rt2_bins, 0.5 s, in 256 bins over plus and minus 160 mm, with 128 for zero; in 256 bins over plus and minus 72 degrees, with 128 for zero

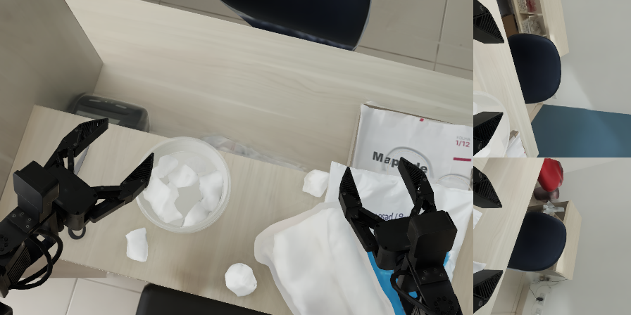R 410 -156 95, 82 35 -46, 41 -91 2, 78. L 360 216 100, 85 -36 -40, -39 -92 -1, 85. Camera 199 7 898, 21 5 -98, 24 -97 0

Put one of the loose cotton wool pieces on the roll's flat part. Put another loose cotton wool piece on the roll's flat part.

0 95 162 114 124 139 143 62 27 119 113 130 134 114 45
